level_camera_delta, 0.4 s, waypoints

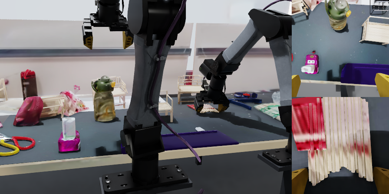R 284 326 1040, -4 89 46, 100 0 9, 84. L -116 33 768, -13 87 47, 96 -1 28, 93. Camera 339, 0 25 97, 100 0 0

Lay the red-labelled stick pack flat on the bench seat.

R502402485506499501459 L497507506505501501500
